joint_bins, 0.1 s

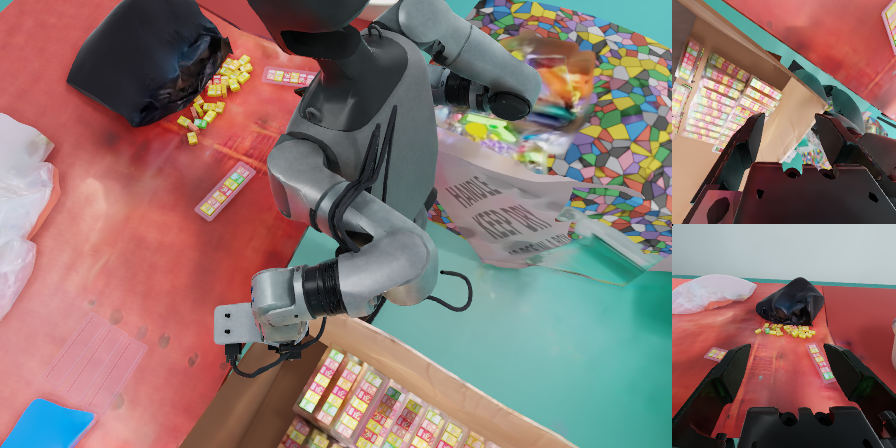R joints 46 -17 14 -46 5 -2 4, 163 -137 190, 94 17 -31, 17 -98 -2, 82. L joints 89 26 73 -43 -92 72 -16, -64 266 201, 13 -13 -98, 55 -81 19, 56. Camera -244 418 1047, 23 -35 -91, -84 -54 0

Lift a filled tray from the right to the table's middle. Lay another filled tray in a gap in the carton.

128 128 128 128 128 128 128 255 127 137 131 124 116 121 141 176
